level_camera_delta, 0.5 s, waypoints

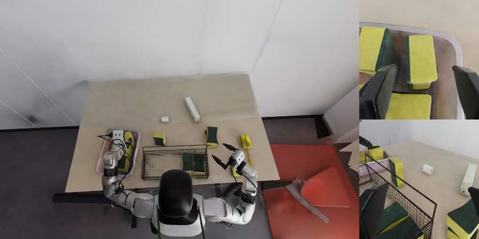R 178 892 343, -76 8 65, 65 -1 76, 79. L -319 975 449, -1 65 76, 100 0 1, 54. Camera 1110, -2 86 50, 100 2 0

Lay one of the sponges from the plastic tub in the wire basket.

R500500500500500500501 L495496499500498499499
